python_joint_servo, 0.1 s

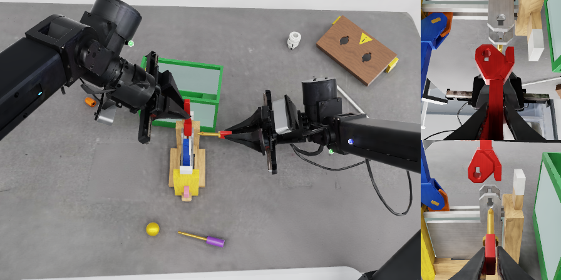R joints 11 100 49 3 -69 -49, 320 -82 110, 5 97 -26, 100 -6 -1, 7. L joints -27 104 94 -55 40 -124, 321 8 191, -3 -71 -71, 100 -4 -1, 10. Camera 1 4 704, 46 -7 -89, -4 -100 5
right.servo_j([0.194, 1.750, 0.857, 0.057, -1.211, -0.852])
right.gripper.move(0.007)
left.servo_j([-0.469, 1.819, 1.642, -0.968, 0.693, -2.171])
left.gripper.move(0.010)

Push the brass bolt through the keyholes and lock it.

right.servo_j([0.201, 1.751, 0.870, 0.035, -1.209, -0.862])
right.gripper.move(0.000)
left.servo_j([-0.457, 1.839, 1.649, -0.953, 0.702, -2.159])
left.gripper.move(0.000)
